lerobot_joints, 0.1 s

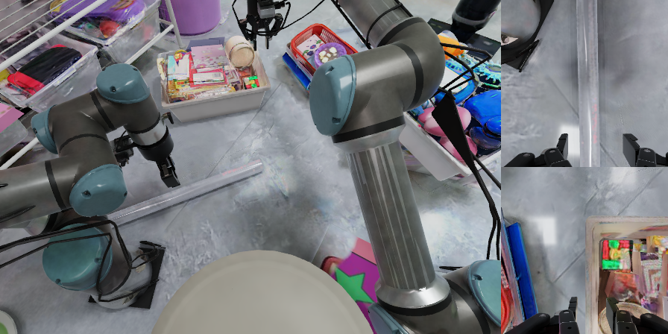R joints 114 -35 29 -85 -90 7, 711 82 190, 0 0 -100, -30 95 0, 36. L joints 37 -125 143 -108 -90 10, 244 279 133, 0 0 -100, 89 45 0, 63. Camera -106 7 761, 52 9 -85, 10 -99 -5
{"right_j1.pos": 114.3, "right_j2.pos": -34.5, "right_j3.pos": 29.4, "right_j4.pos": -84.9, "right_j5.pos": -90.1, "right_j6.pos": 7.1, "right_grip.pos": 41, "left_j1.pos": 36.8, "left_j2.pos": -124.8, "left_j3.pos": 143.0, "left_j4.pos": -108.4, "left_j5.pos": -90.1, "left_j6.pos": 9.9, "left_grip.pos": 72}

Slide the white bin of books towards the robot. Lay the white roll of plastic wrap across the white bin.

{"right_j1.pos": 114.3, "right_j2.pos": -34.7, "right_j3.pos": 31.6, "right_j4.pos": -87.0, "right_j5.pos": -90.1, "right_j6.pos": 7.1, "right_grip.pos": 40, "left_j1.pos": 36.9, "left_j2.pos": -123.3, "left_j3.pos": 144.9, "left_j4.pos": -111.9, "left_j5.pos": -90.1, "left_j6.pos": 9.9, "left_grip.pos": 73}
